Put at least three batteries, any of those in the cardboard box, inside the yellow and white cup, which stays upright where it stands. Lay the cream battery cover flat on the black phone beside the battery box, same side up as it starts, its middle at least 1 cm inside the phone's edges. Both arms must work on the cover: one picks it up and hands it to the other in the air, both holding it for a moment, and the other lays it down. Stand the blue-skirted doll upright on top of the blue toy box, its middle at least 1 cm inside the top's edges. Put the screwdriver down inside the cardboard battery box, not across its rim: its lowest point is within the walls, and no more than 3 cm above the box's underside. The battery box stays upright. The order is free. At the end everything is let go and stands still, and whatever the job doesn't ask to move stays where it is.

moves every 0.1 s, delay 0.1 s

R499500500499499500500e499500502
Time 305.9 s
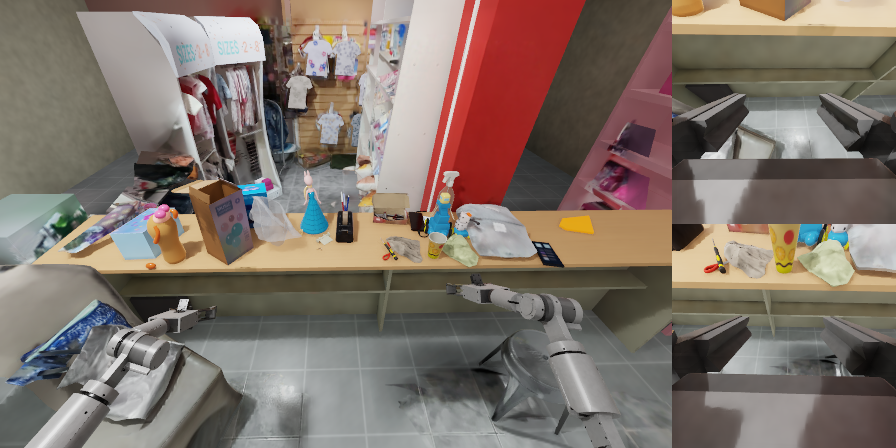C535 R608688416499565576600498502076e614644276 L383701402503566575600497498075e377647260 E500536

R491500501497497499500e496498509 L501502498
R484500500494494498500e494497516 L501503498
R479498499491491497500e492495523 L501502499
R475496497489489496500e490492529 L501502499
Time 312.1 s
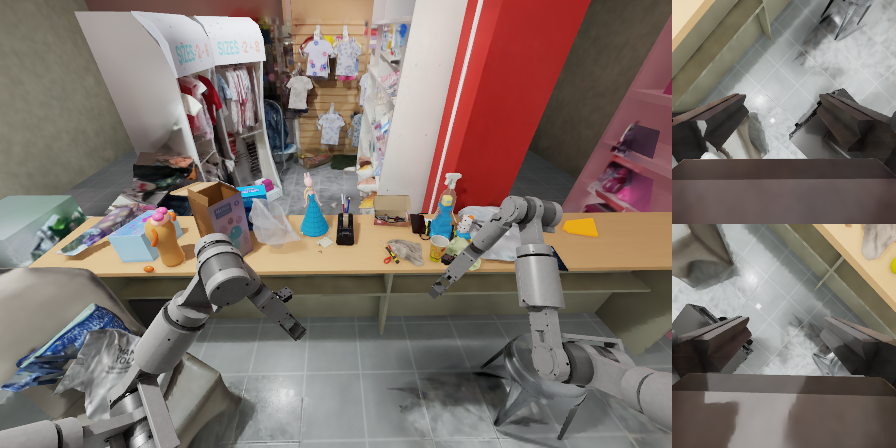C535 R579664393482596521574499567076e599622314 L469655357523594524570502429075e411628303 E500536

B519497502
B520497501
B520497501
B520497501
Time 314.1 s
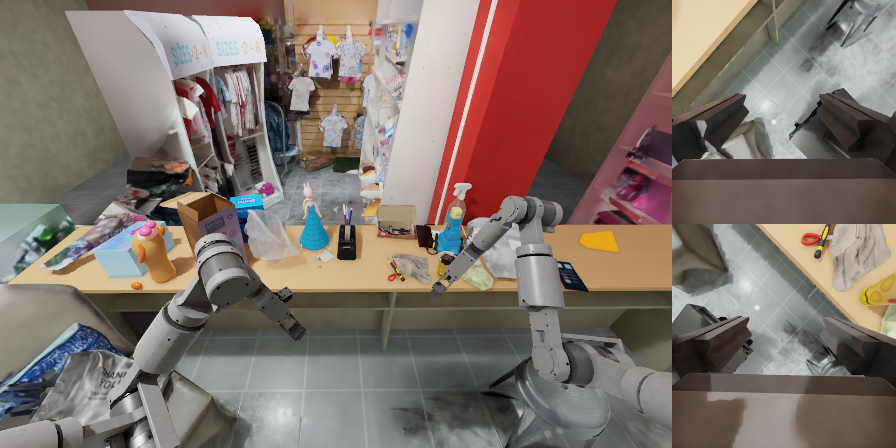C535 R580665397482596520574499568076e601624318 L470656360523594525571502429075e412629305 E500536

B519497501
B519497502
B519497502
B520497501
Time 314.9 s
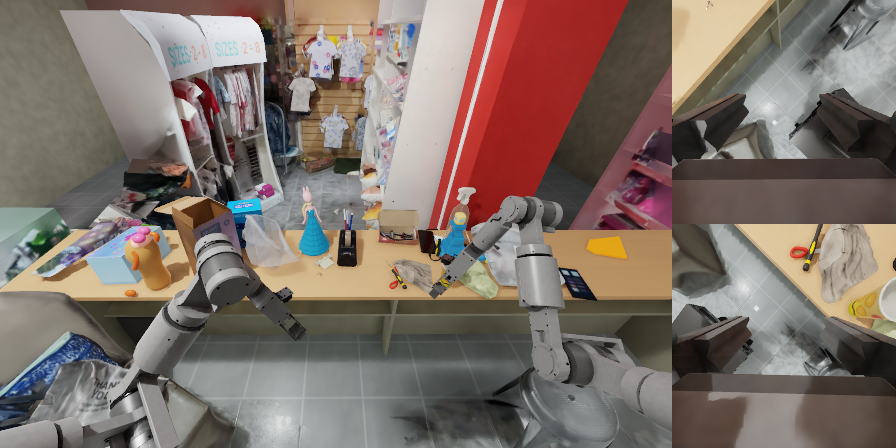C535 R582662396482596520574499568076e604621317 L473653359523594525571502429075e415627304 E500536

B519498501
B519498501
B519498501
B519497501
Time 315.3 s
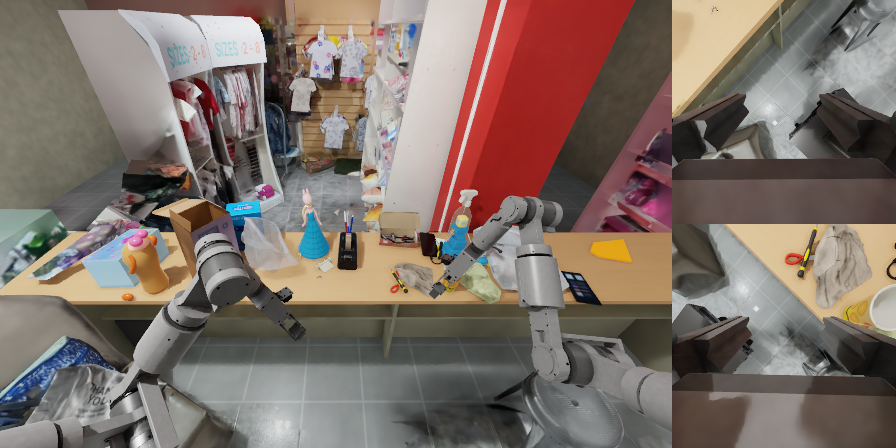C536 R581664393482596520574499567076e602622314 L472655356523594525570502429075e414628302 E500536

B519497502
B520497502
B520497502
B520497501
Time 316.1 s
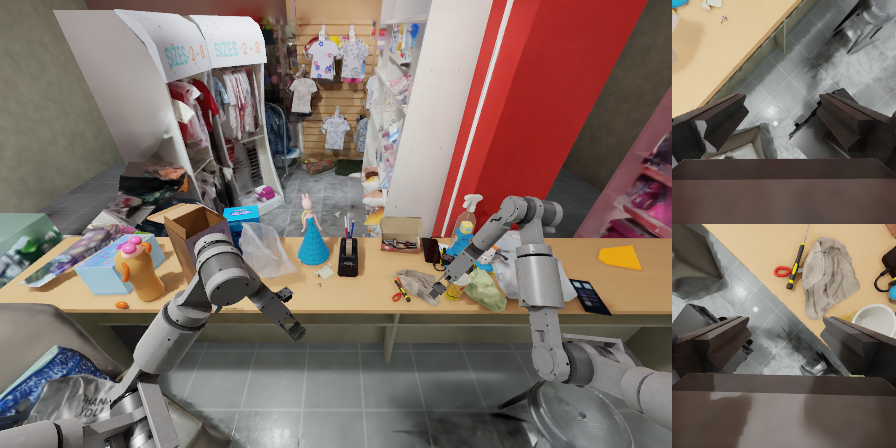C536 R581666397482596520573499569076e603625318 L472657358522594525572502430075e415630303 E500536

B519497502
B519497501
B519497501
B519497501
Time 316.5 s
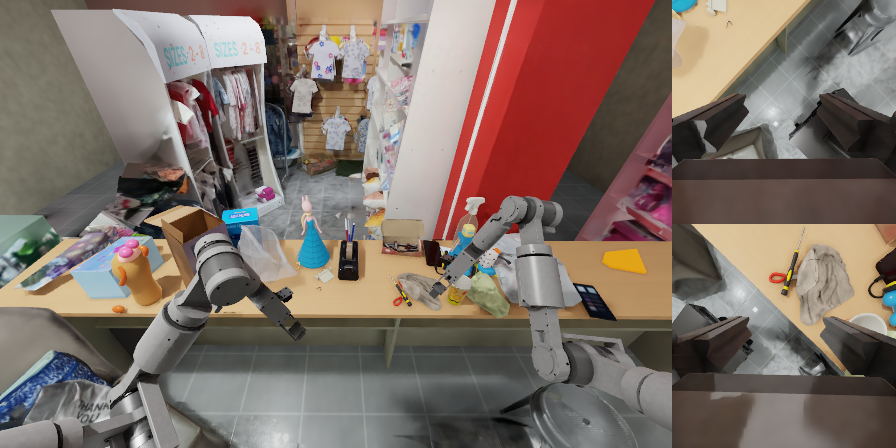C536 R580665394482596520574499567076e601623315 L471656357523594525571502429075e412629302 E500536

B520497502
B520497502
B520498501
B519498501
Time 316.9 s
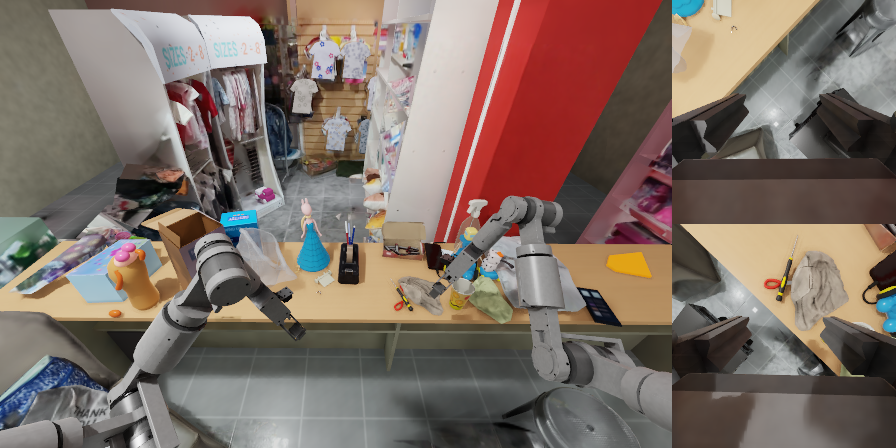C535 R580664396482596520573499568076e602623318 L472655358523594525571502430075e414629303 E500536

B519497501
B519497501
B519497502
B519497502
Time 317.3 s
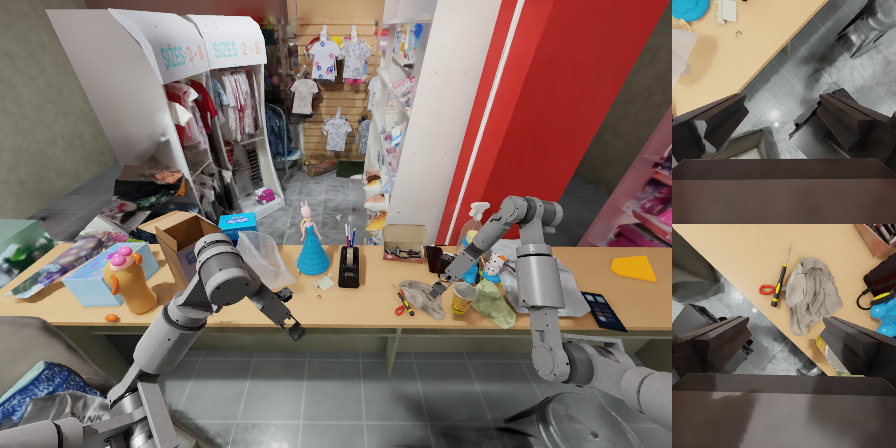C535 R581664393482596520574499567076e603623314 L472655356523594525570502429075e414629301 E500536

B519497502
B519497501
B519497501
B519497501
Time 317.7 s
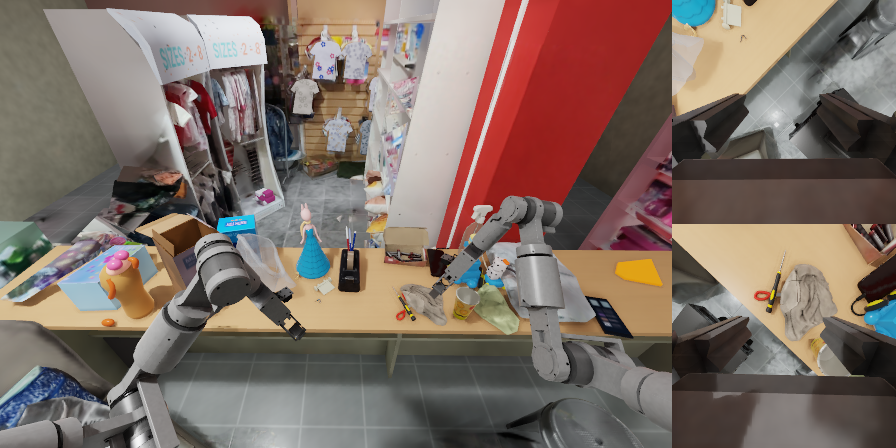C535 R580666395482596520573499568076e602624316 L471657357523594525571502430075e413630302 E500536

B520497501
B520497501
B520497502
B519498502
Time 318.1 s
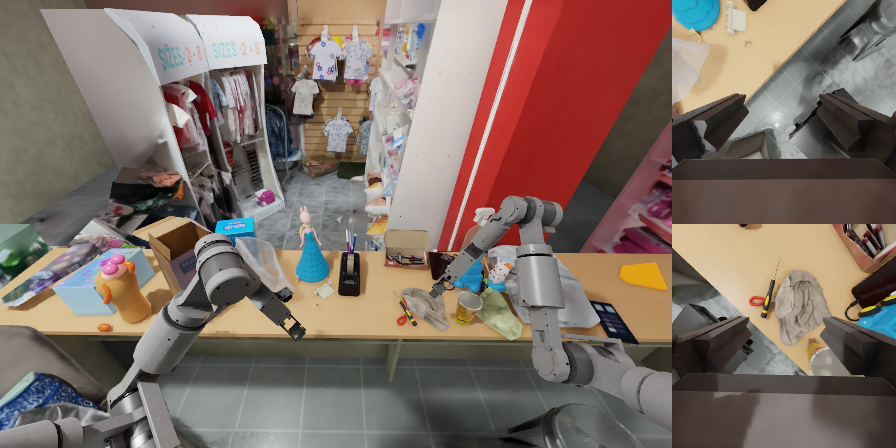C536 R580667394482596520573499568076e602625316 L471658356522594525571502430075e414631301 E500536

B519498502
B519498501
B519497501
B519497501
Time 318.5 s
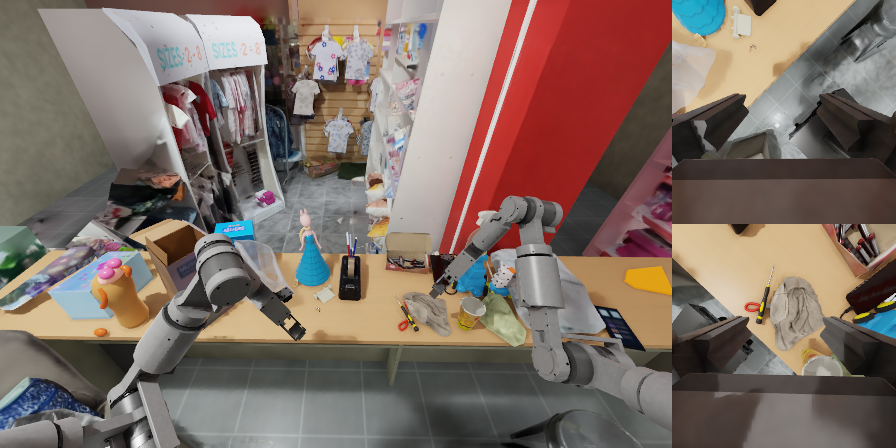C536 R582669397482596520574499568076e603627318 L473660360523594525571502429075e415633305 E500536

B519497501
B519497501
B520497502
B520497502
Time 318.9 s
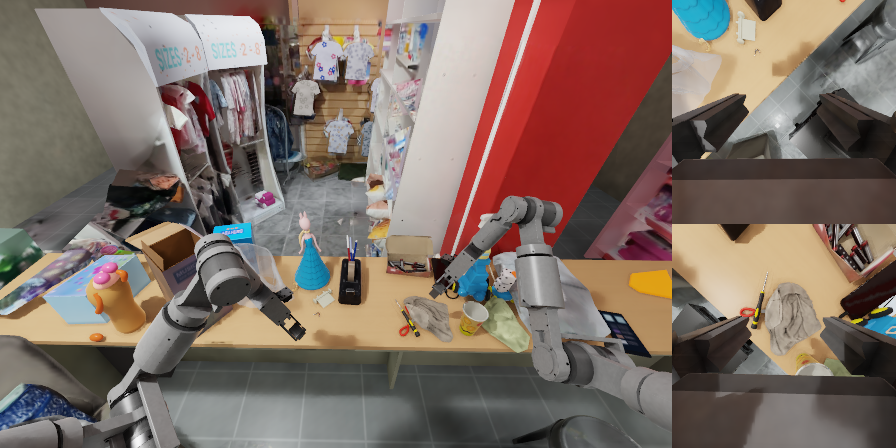C536 R582670391482596520574499568076e604629312 L473661354523594525571502429075e415635299 E500536

B520497501
B519497501
B519497501
B519497501
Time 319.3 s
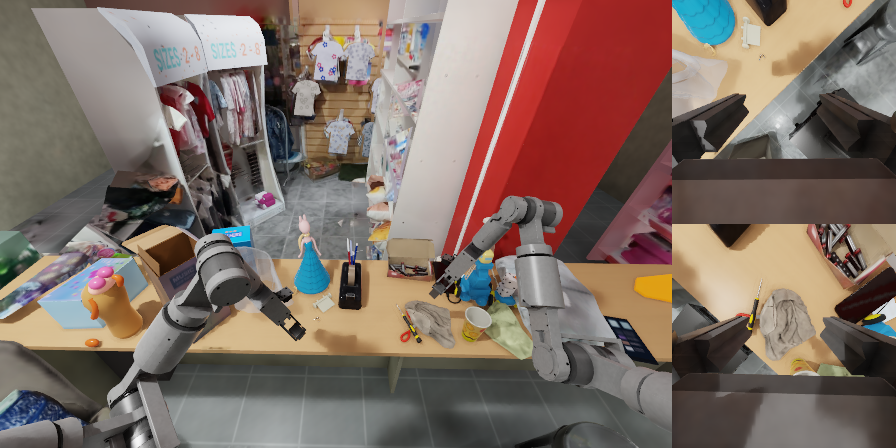C536 R583665399482596520574499568076e604623320 L474656362523594525571502429075e416629307 E500536

B519497502
B519497502
B519497502
B519498501
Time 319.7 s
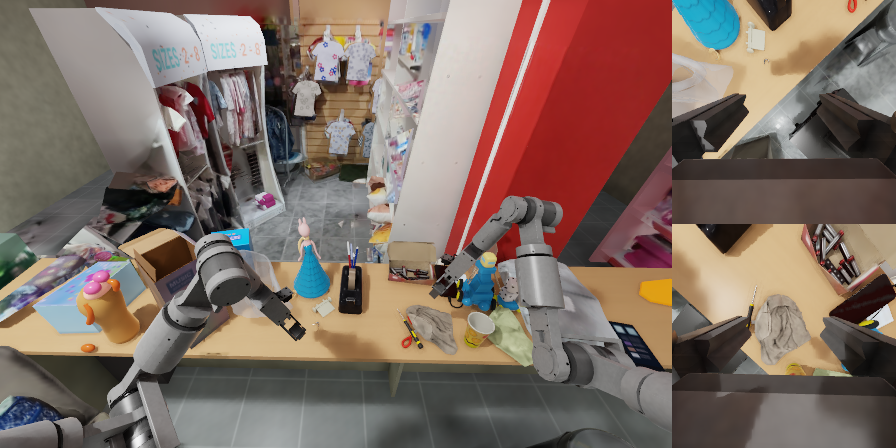C536 R580665395482596520573499568076e601623316 L471656357523594525571502430075e413629302 E500536

B519498501
B520498501
B520497501
B520497502
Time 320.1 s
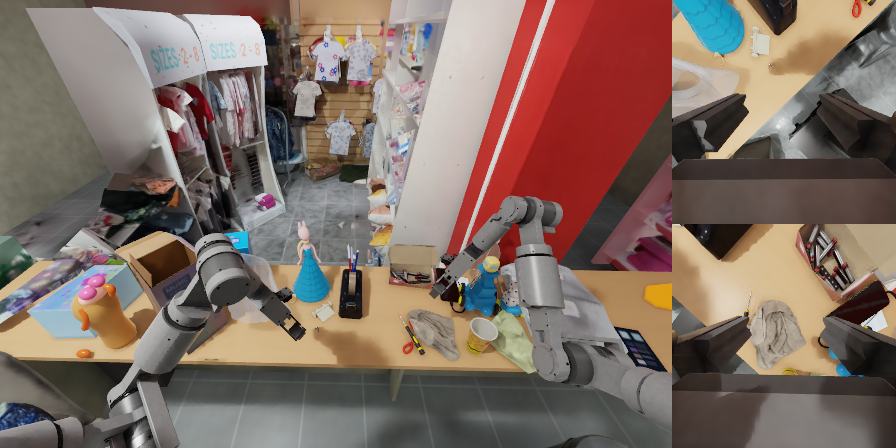C536 R580666395482596520573499568076e602624317 L472657358523594525571502430075e414630303 E500536

B519497502
B519497501
B519497501
B519497501
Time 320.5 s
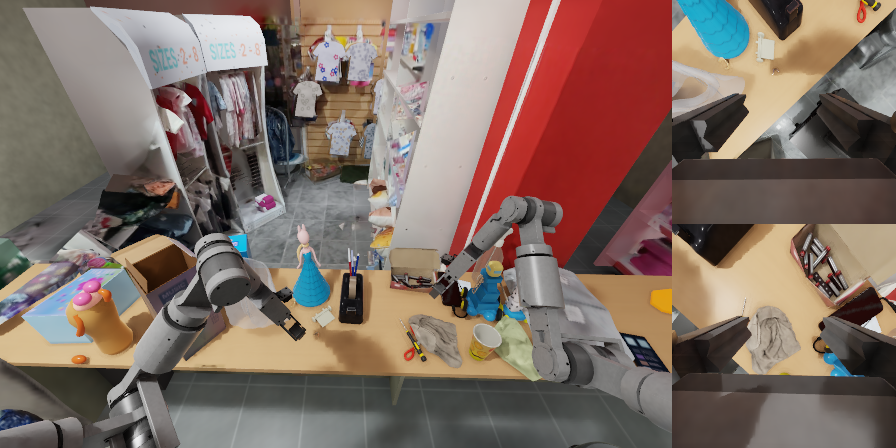C535 R580663395482596520574499568076e602621316 L471654357523594525571502429075e414627303 E500536

B519497501
B519497502
B519497502
B519497502
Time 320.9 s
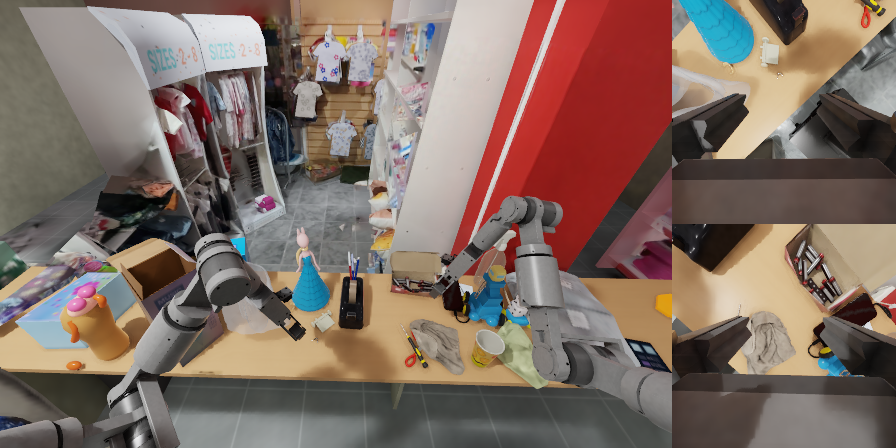C535 R580668397482596520573499568076e602626318 L472659359523594525571502430075e414632304 E500536

B520497501
B520497501
B520498501
B519498501
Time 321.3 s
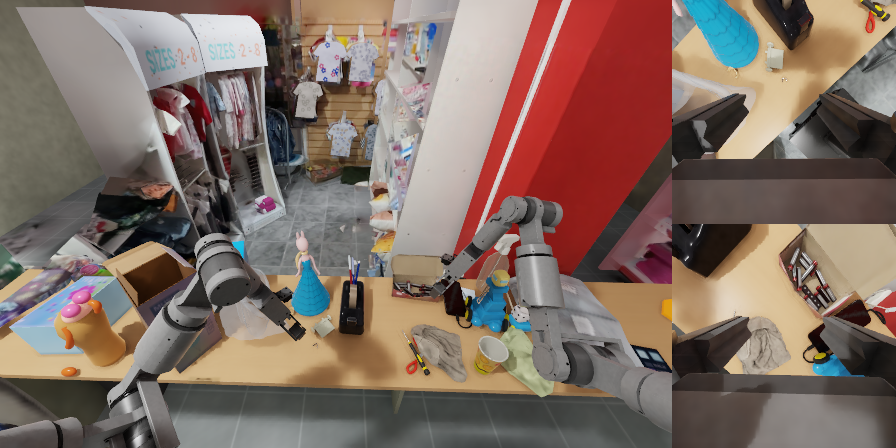C536 R580668389482596520573499568076e602626311 L471659351523594525571502430075e413632296 E500536

B519498501
B519497502
B519497502
B519497502
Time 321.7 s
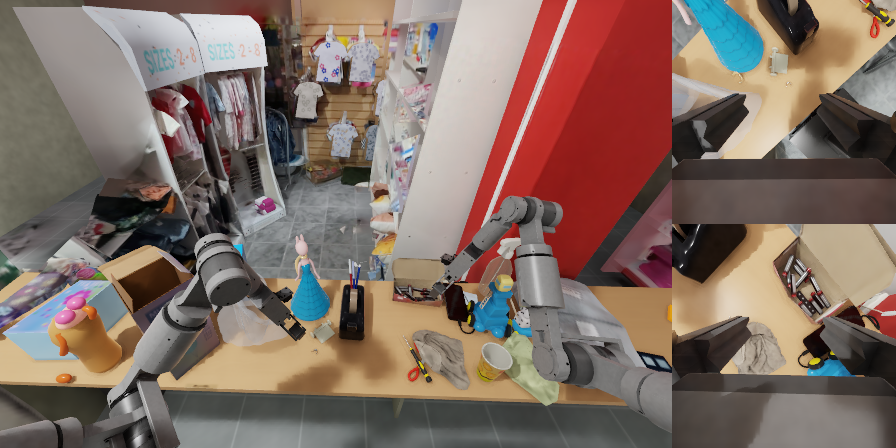C535 R575666395482596520574499568076e597624316 L466657358523594525571502429075e408630303 E500536

B519497501
B519497501
B519497501
B519497502
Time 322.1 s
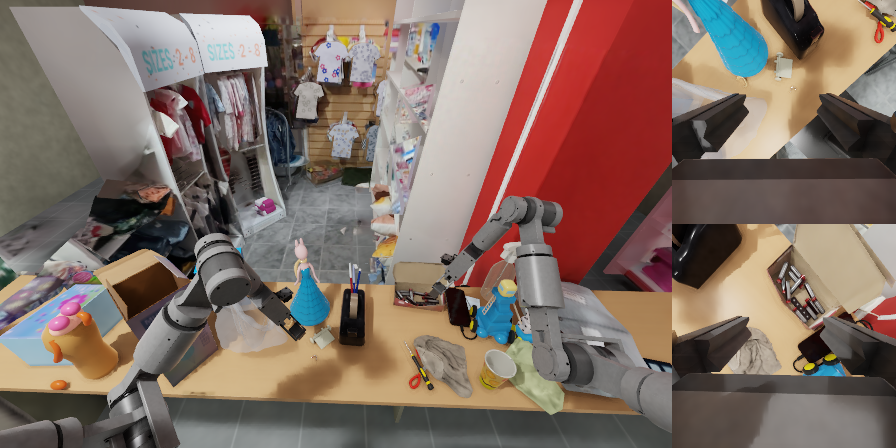C535 R581664396482596520573499568076e603622317 L472655358523594525571502430075e415628302 E500536

B519497502
B519497501
B515498501
B510498501
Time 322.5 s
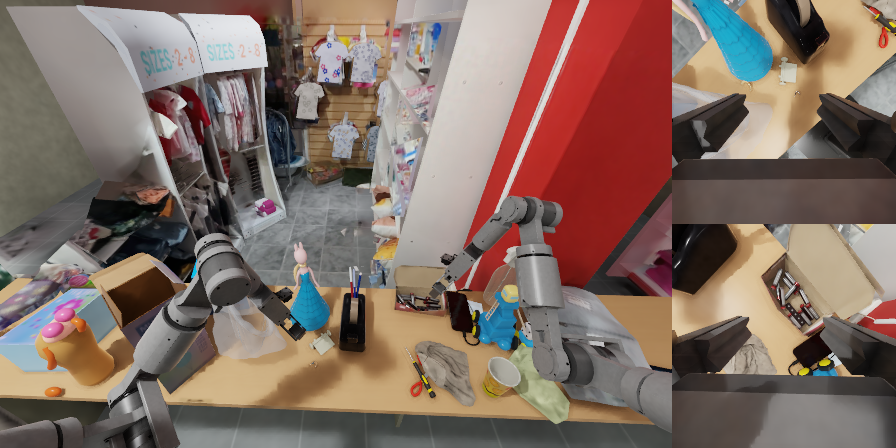C536 R583663389482596520574499568076e604622310 L474654352523594525571502429075e416627297 E500536

B505499500
hold
hold
hold
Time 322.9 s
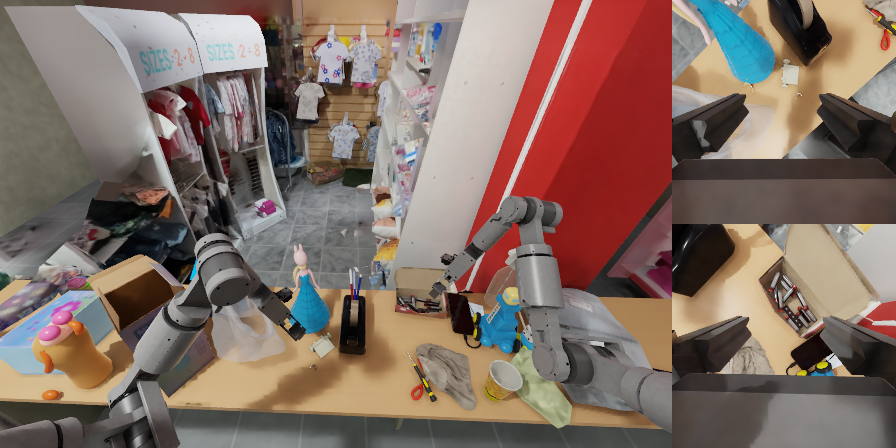C536 R583665393482596520573499568076e605623315 L474656355522594525571502430075e417629300 E500536

R500500499500500500460 L500500500500500500460
R500500500500500500460 L500500500500500500460
R500500500500500500460 L500500500500500500462
R500499500500500500473 L500500500500500500481
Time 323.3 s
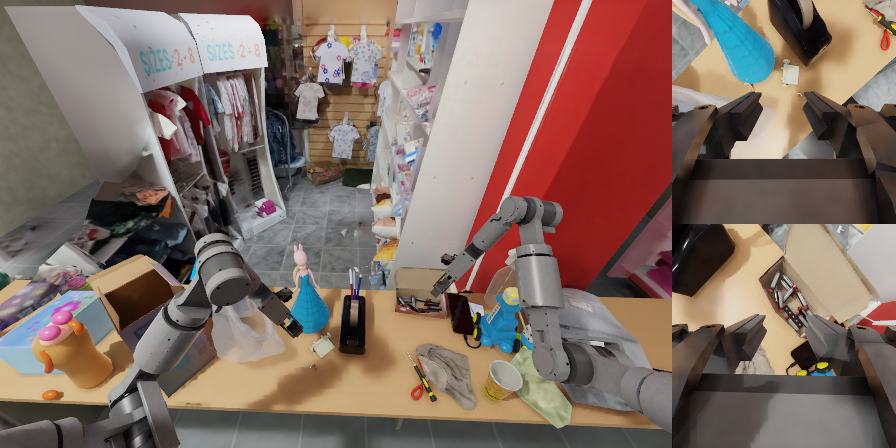C536 R583665393482596520573499568036e605623315 L474656355522594525571502430038e417629300 E500536

R500500500500500500492
hold
hold
hold
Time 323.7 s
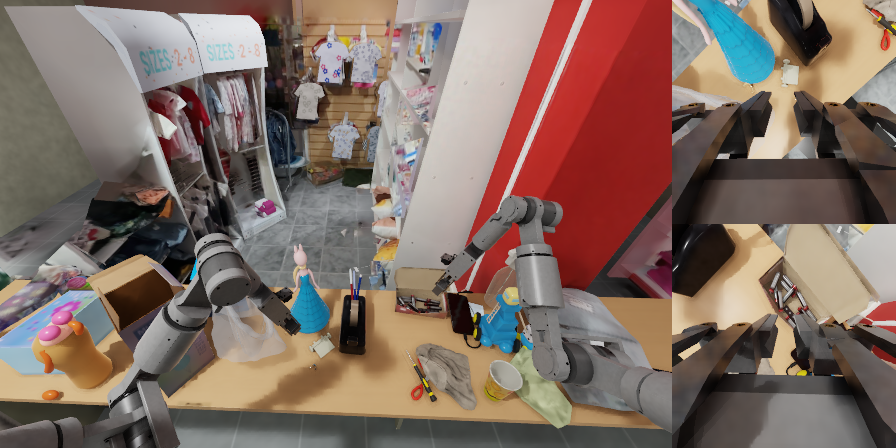C536 R583665393482596520573499568019e605623315 L474656355522594525571502430026e417629300 E500536

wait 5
R500502502501497499500e501500500
R499510508502490496500e504499502
R498519515503481491500e507497505
R500527520504475488500e510495507
R504533521504472487500e511495507
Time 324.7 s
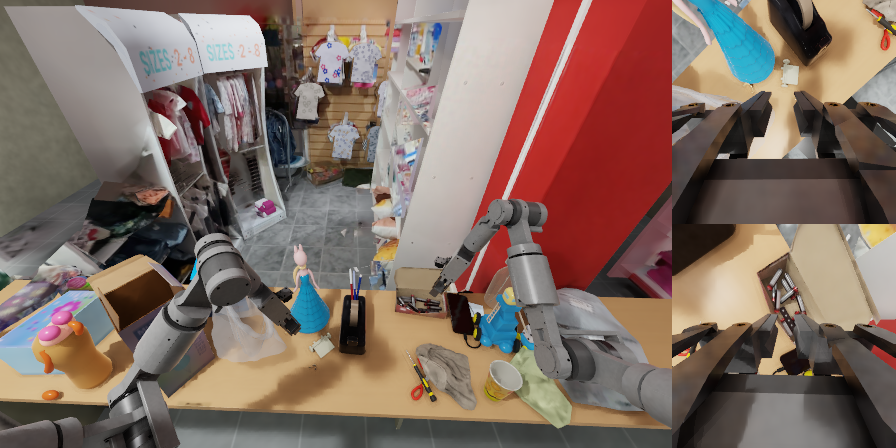C536 R581671397487597520556491583019e607622316 L474656355522594525571502430026e417629300 E500536

R509536520503473486500e512495507
R513533516502476487500e511495507
R514527513501481489500e509496505
R511517508500489493500e506497504
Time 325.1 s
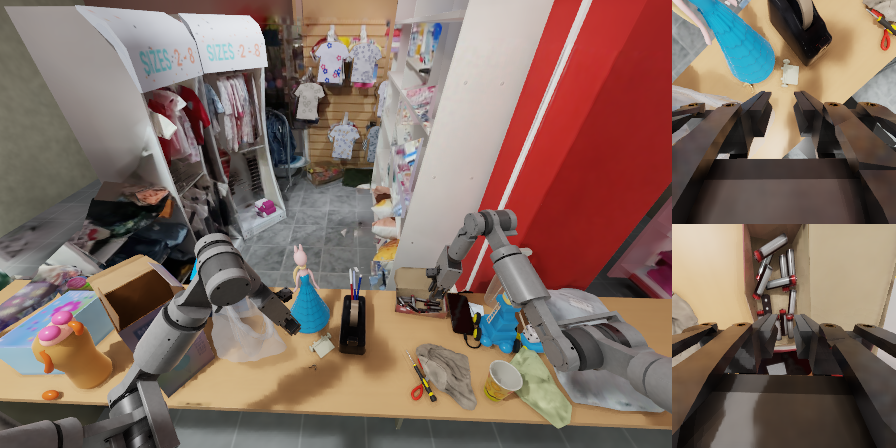C536 R585685405498598520517480597019e611620319 L474656355522594525571502430026e417629300 E500536

R505506503500496498500e503499501
hold
hold
hold
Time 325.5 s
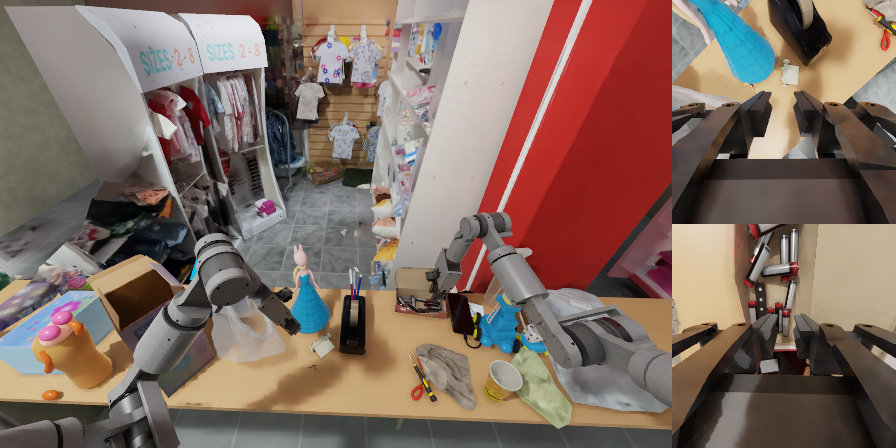C536 R587688407500598520509480597019e612620320 L474656355522594525571502430026e417629300 E500536

hold
R501502500
R501505501
R501506501
R501505500
R500504500
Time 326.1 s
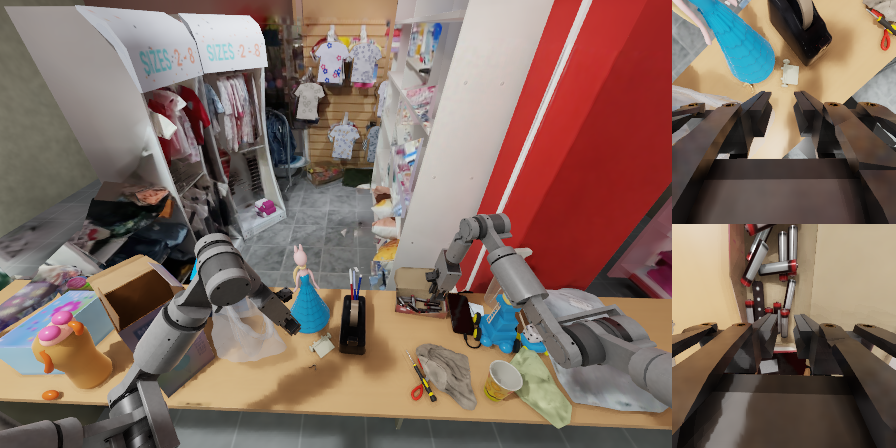C536 R587689407500598521509479597019e612620320 L474656355522594525571502430026e417629300 E500536

R500504501
R501504500
R501503500
R500503500
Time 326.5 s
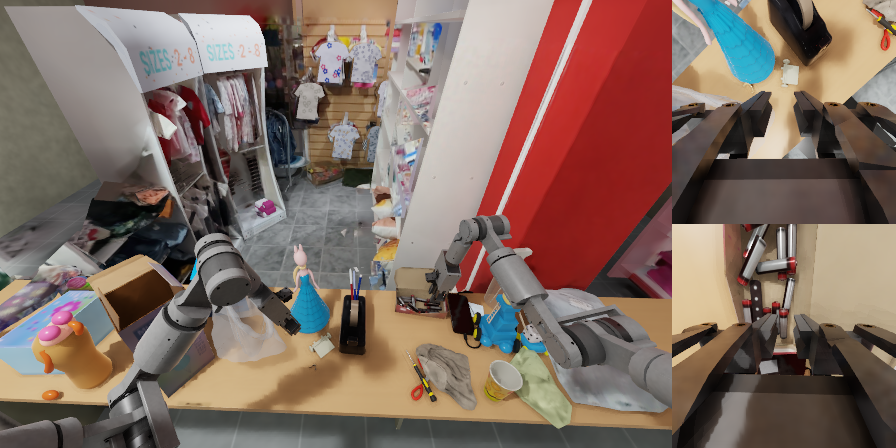C536 R587691408500598521509479597019e612620320 L474656355522594525571502430026e417629300 E500536

R500504500
R501504500501501500500
R501504500
R500504500
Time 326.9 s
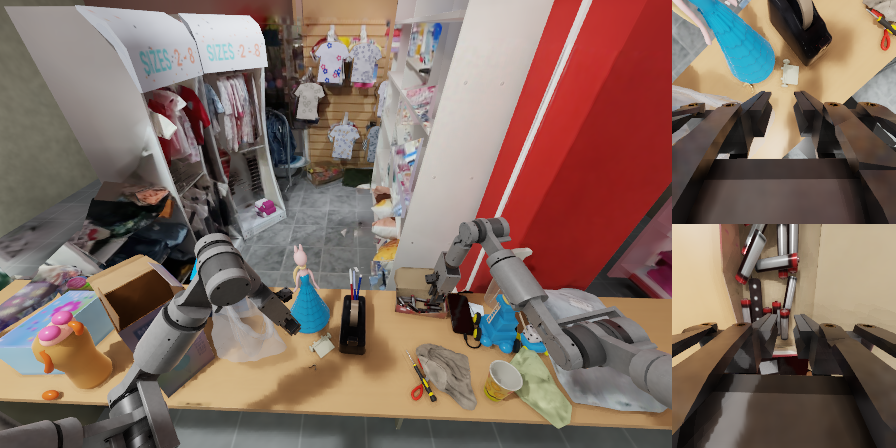C536 R587693408500598521510479597019e612620319 L474656355522594525571502430026e417629300 E500536

R500503500
R501503500
R501503500
R500502500
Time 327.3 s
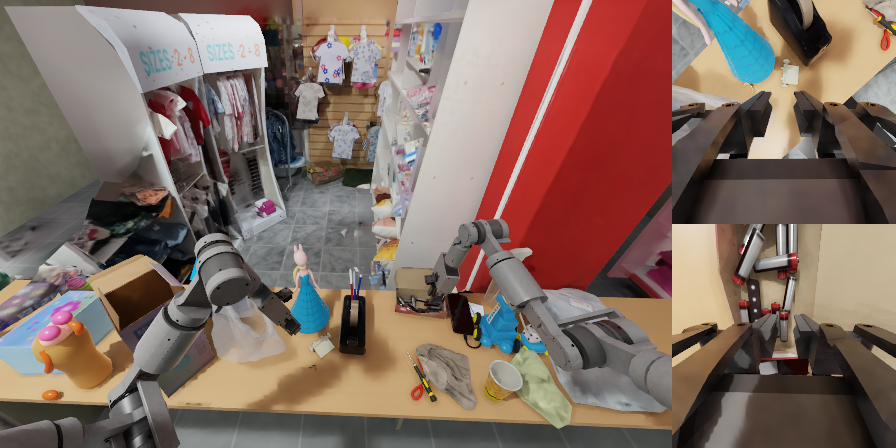C536 R587694408500598522510478597019e612620319 L474656355522594525571502430026e417629300 E500536

hold
hold
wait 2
R501503501500499499500
R501506502
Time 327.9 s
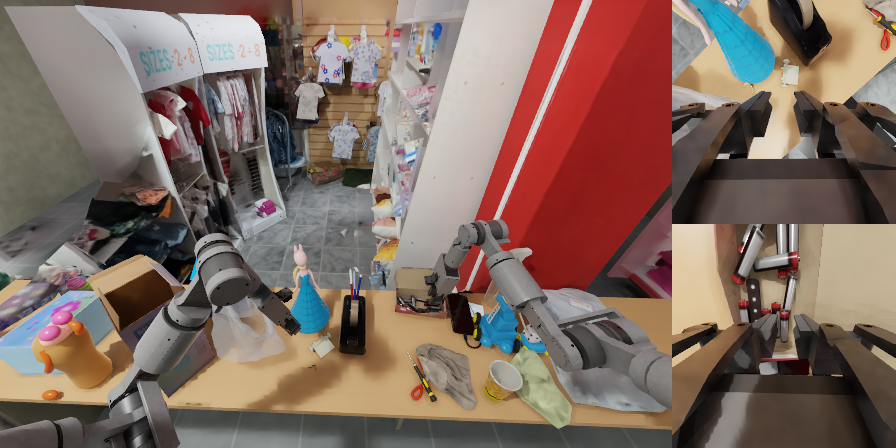C536 R587695408500598521510479597019e612620319 L474656355522594525571502430026e417629300 E500536

R500508502
R500507501
R500504500499500500490
R500501500499500500490
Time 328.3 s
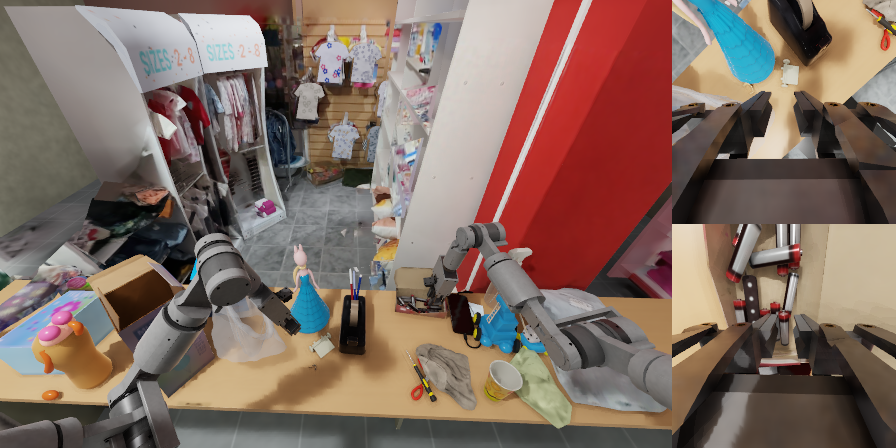C536 R587697409501598521509479597016e612620319 L474656355522594525571502430026e417629300 E500536

R500499501500500500495
R501500500
hold
hold
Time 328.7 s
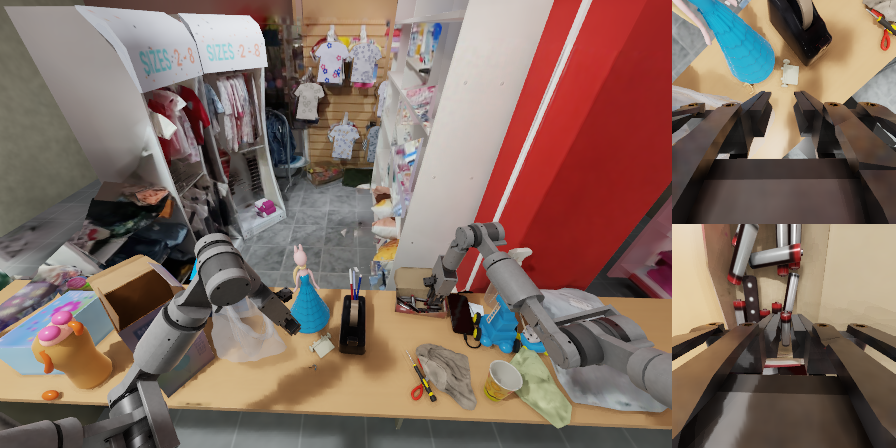C536 R587697409501598521509479597012e611620320 L474656355522594525571502430026e417629300 E500536

R500494500
R500488500
R501473500
R501460500
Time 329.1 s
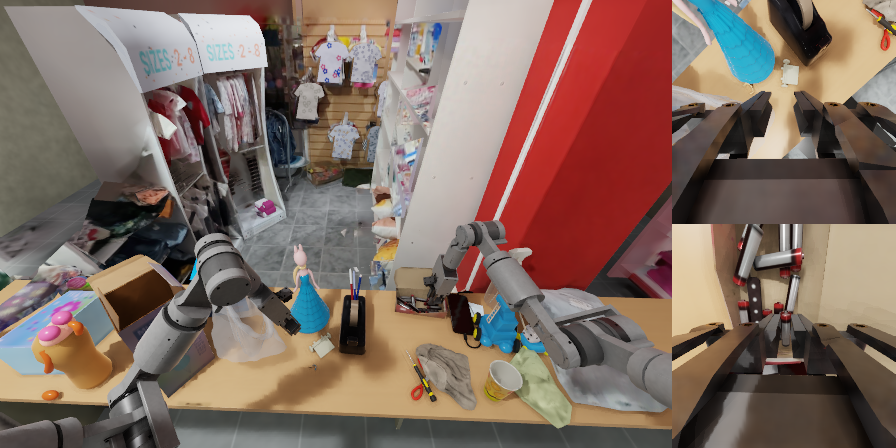C536 R587694408501598520508480598012e612619320 L474656355522594525571502430026e417629300 E500536

R501454500
R501451500
R500472500
R501493501
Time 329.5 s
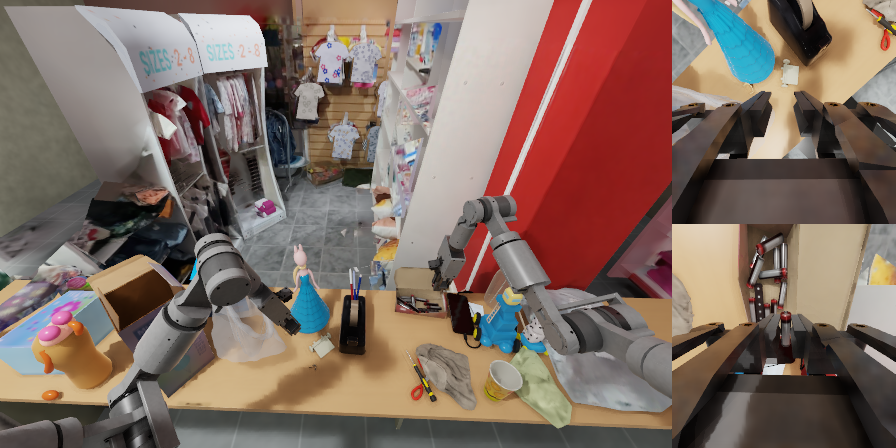C536 R587676409501598521508479597012e612616324 L474656355522594525571502430026e417629300 E500536

hold
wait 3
R501499497500501501500e503502498
R504496489500502502500e511505495
R507493477499503503500e521509490
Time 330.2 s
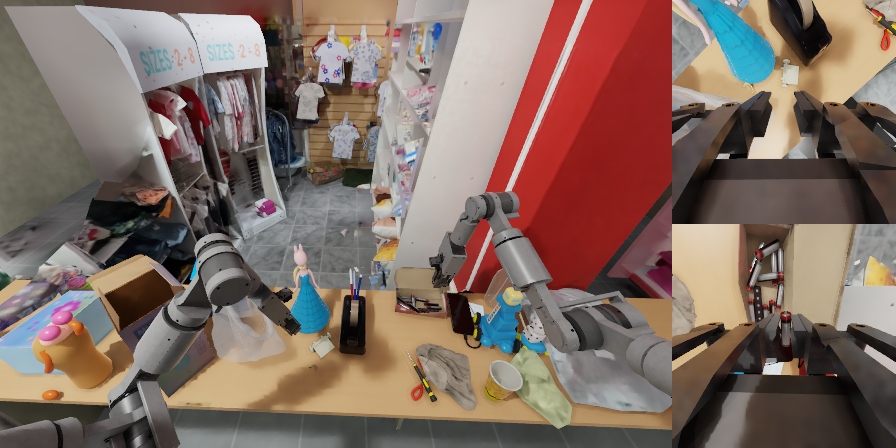C536 R587674408500598521510479597012e614615324 L474656355522594525571502430026e416629300 E500536

R510492465498503503500e529512486
R512492452497501503500e536513481
R513494439496499502500e541513477
R515496426495498499500e543511474
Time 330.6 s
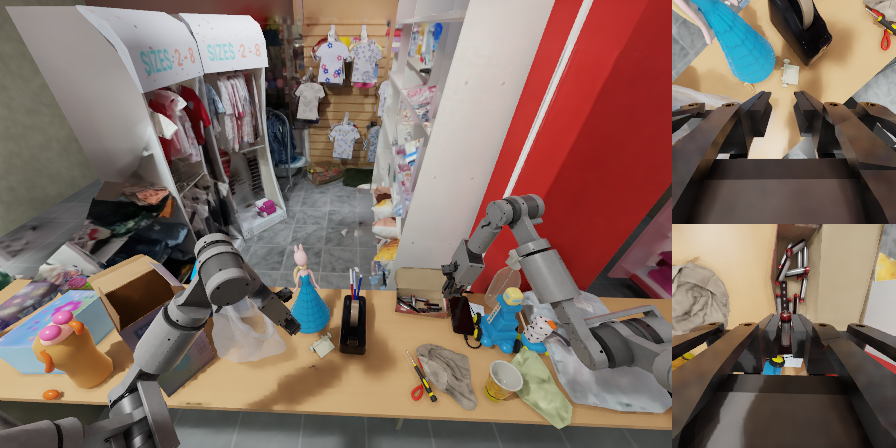C536 R591670391496598518514483598012e626620318 L474656355522594525571502430026e417629300 E500536

R519498416493496497500e543509473
R522500413492494495500e540505473
R525502416491493494500e537502475
R525501427492493493500e531500478
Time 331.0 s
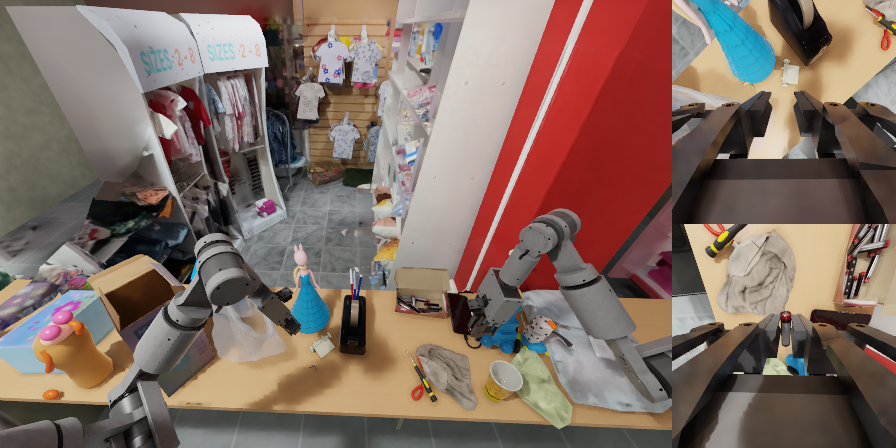C536 R599669356500600508507492599012e643623307 L474656355523594525571502430026e417629300 E500536

R521501442494494494500e523499483
R515501465497496496500e514500488
R506500488e505500495
R501500498
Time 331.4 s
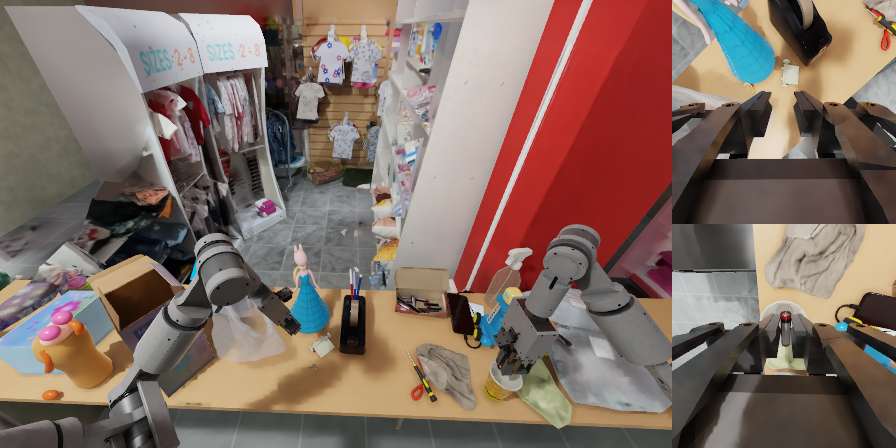C536 R607670335507600501500499600012e652623301 L474656355523594525571502430026e417629300 E500536

hold
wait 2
R502506500
R503511500
R503513499
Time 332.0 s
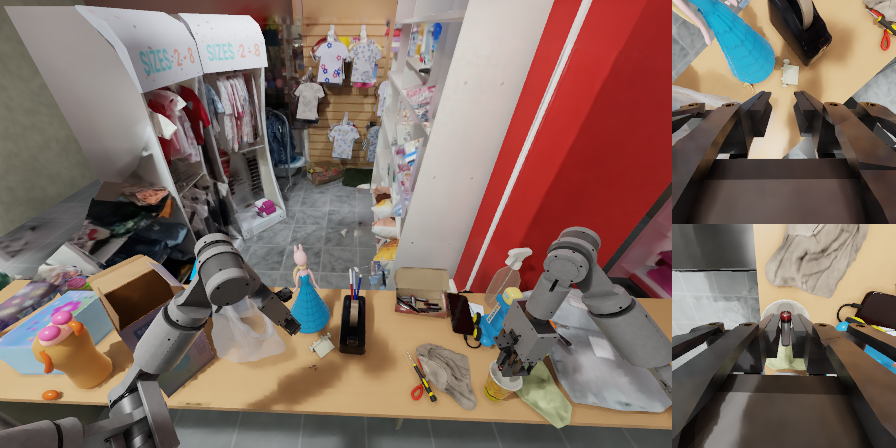C536 R607671335507600501500499600012e653623300 L474656355522594525571502430026e417629300 E500536

R503514499
R504514500499500500500
R504513500e508498494
R502513500e507499494
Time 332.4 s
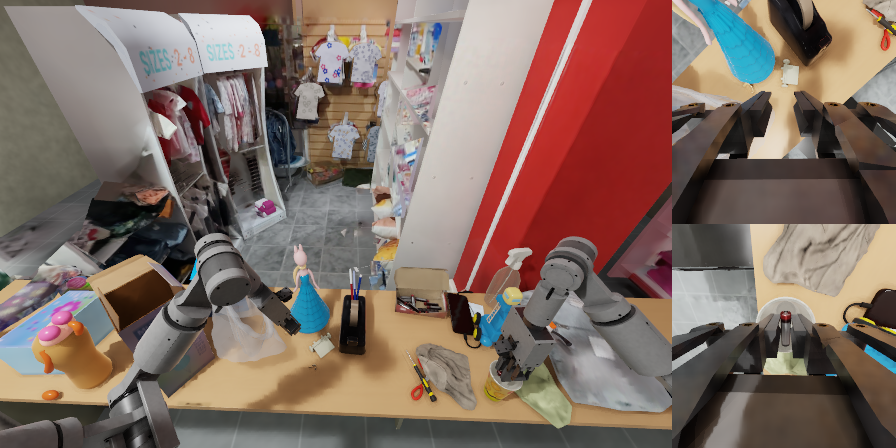C536 R609677335507600500500500600012e655624296 L474656355522594525571502430026e417629300 E500536

R501513500
R500514500
R500514500
R500514499
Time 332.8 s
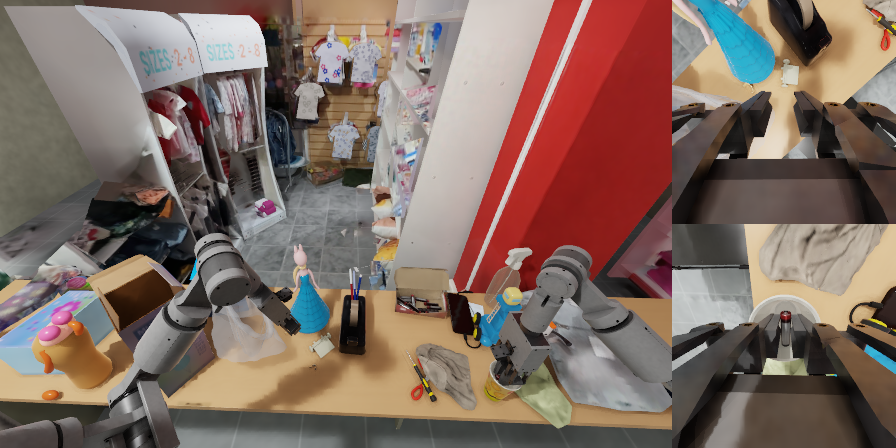C536 R609683335507600500500500600012e657624294 L474656355522594525571502430026e417629300 E500536

R500514499
R500509500
R500507500
R500507500
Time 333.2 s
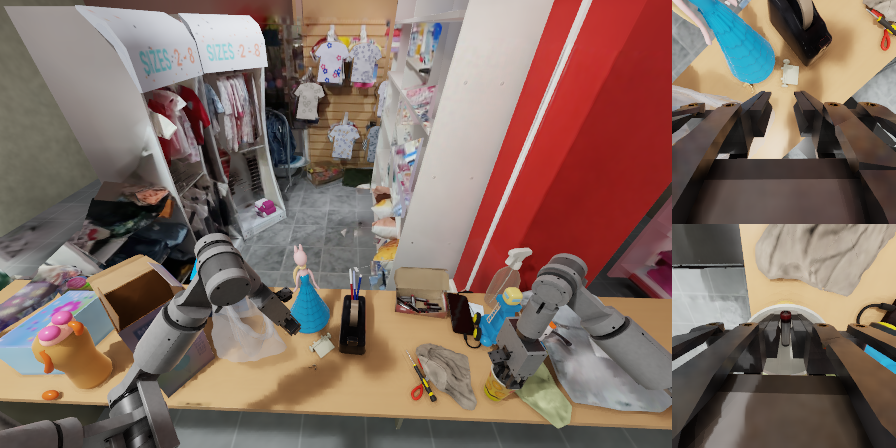C536 R609687335507600500500500600012e658625292 L474656355522594525571502430026e417629300 E500536

R500504500500500500507
R500501500500500501507
R500501500500500500505
hold
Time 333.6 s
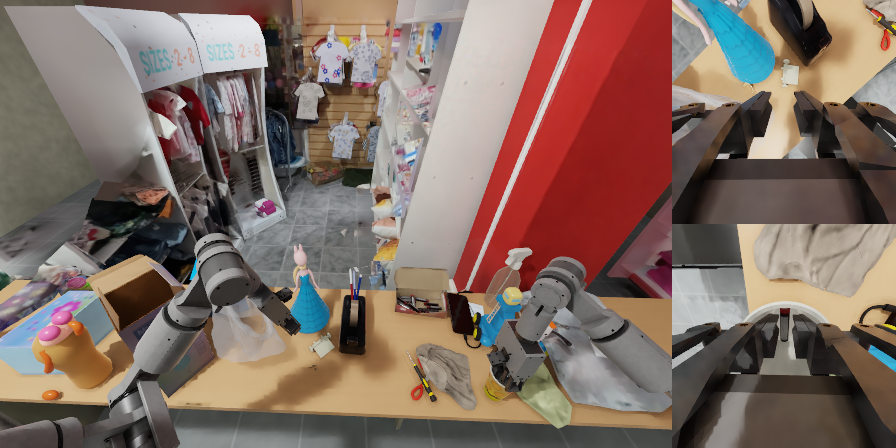C536 R609689335507600500500500600016e658626291 L474656355522594525571502430026e417629300 E500536

hold
hold
R500478500
R500456500
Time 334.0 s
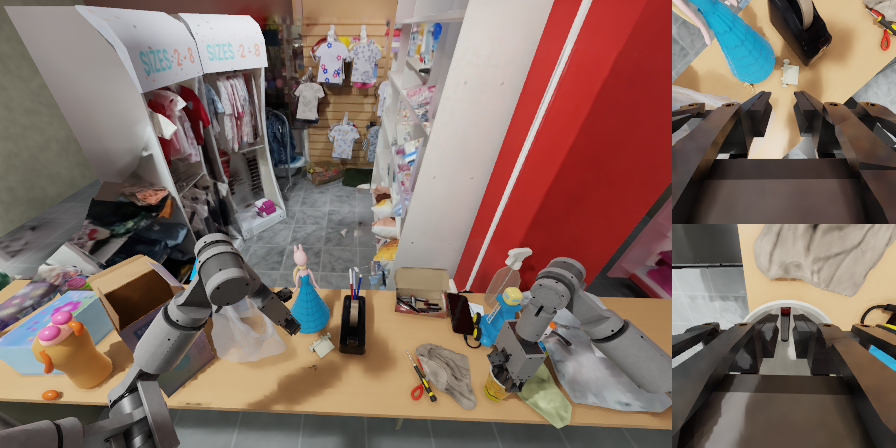C536 R609688335507600499500501600016e658625292 L474656355523594525571502430026e417629300 E500536

R500450501
R500450501
R500472501
R499493502
